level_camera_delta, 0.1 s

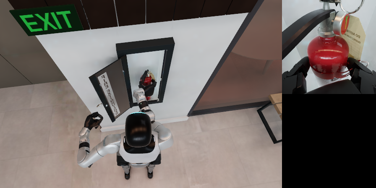R 23 1003 659, -19 30 94, 98 0 20, 73, tips -16 43 135, -18 128 129, -48 46 59. L -268 1022 387, 98 -14 16, -16 -1 99, 0, tips -1 80 121, 1 86 128, 45 45 60. Camera 1946, -2 87 48, 100 2 0

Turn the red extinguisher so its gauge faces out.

R500499501500492501477t500500500 L492503511498499499500t500500500i500500500
